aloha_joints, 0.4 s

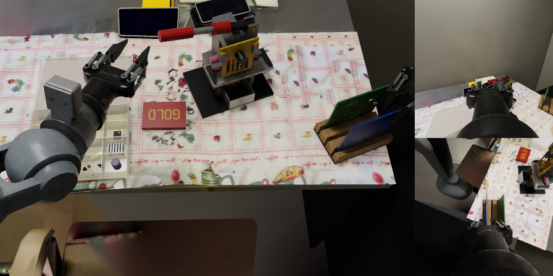R joints 54 47 -118 54 46 28 -73, 542 -413 123, -7 24 -97, 95 31 0, 27. L joints 133 32 -88 -117 -94 -9 -32, 620 108 296, 89 -39 -23, -41 -91 -3, 44. Camera 111 13 876, 47 -3 -88, -7 -100 0
[2.317, 0.553, -1.537, -2.048, -1.646, -0.154, -0.567, 0.43, 0.939, 0.816, -2.067, 0.946, 0.807, 0.486, -1.270, 0.27]

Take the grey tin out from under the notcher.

[2.285, 0.550, -1.477, -1.874, -1.578, 0.003, -0.191, 0.96, 0.997, 0.809, -2.063, 0.943, 0.844, 0.440, -1.332, 0.67]
